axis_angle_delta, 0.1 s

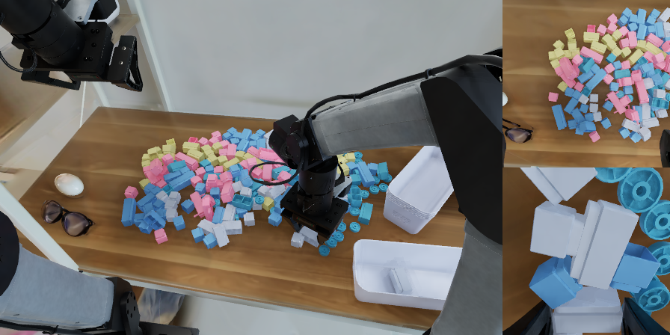R 231 -52 22, -3 -1 -100, -47 -88 3, 47. L 273 270 315, 48 0 -88, -1 -100 0, 98. Camera -106 -14 559, 67 13 -73, 13 -99 -6

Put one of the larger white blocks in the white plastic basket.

right gripper: 2.9
left position: 0.0 0.0 0.0
